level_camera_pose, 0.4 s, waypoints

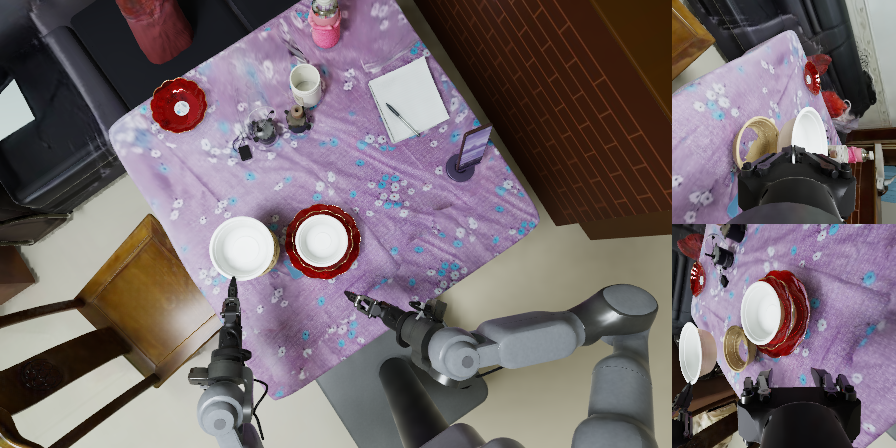R 46 1011 -92, -60 75 29, 70 66 -26, 59. L -244 966 -52, -11 53 84, 14 -83 54, 5. Camera 1148, 0 100 9, 100 0 0
R512753227440575529570566474059 L439742237489553584514417554005

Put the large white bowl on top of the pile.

R512753227440575529570566474060 L477743242499551586518416551000
